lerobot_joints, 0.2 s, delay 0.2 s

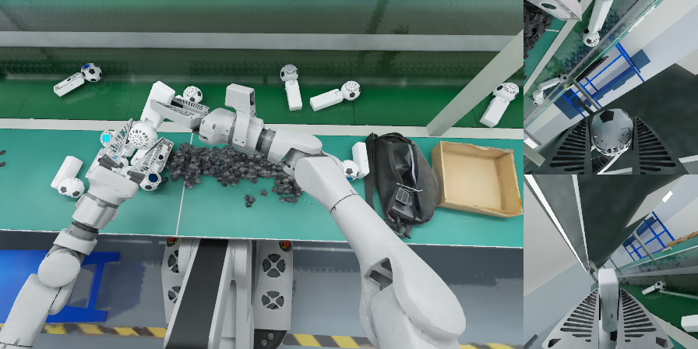R joints -44 -39 -61 -72 85 -6 49, 605 71 287, 31 95 10, 79 -19 -58, 31. L joints 106 18 3 -102 -155 25 1, 565 130 221, 91 -40 12, 24 73 64, 72. Camera 237 -184 766, 39 4 -92, 4 -100 -3
{"right_j1.pos": -44.0, "right_j2.pos": -38.7, "right_j3.pos": -60.5, "right_j4.pos": -71.8, "right_j5.pos": 84.9, "right_j6.pos": -6.4, "right_j7.pos": 48.8, "right_grip.pos": 26, "left_j1.pos": 106.3, "left_j2.pos": 17.7, "left_j3.pos": 3.4, "left_j4.pos": -102.0, "left_j5.pos": -154.9, "left_j6.pos": 24.6, "left_j7.pos": 1.2, "left_grip.pos": 60}

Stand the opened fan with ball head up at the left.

{"right_j1.pos": -36.7, "right_j2.pos": -30.0, "right_j3.pos": -63.2, "right_j4.pos": -52.7, "right_j5.pos": 88.5, "right_j6.pos": -18.9, "right_j7.pos": 60.5, "right_grip.pos": 0, "left_j1.pos": 106.3, "left_j2.pos": 17.1, "left_j3.pos": 3.1, "left_j4.pos": -101.5, "left_j5.pos": -154.7, "left_j6.pos": 25.0, "left_j7.pos": 1.1, "left_grip.pos": 25}
